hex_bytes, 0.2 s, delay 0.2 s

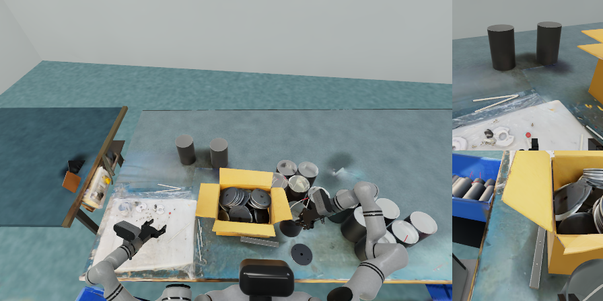R 296 1004 437, -60 80 -2, -2 1 100, 8. L -328 1028 441, 34 56 76, 91 0 -41, 64. Camera 1181, -1 76 65, 100 2 0

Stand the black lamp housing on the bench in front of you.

85B56781E84A7F879CFFF800800800800800800000
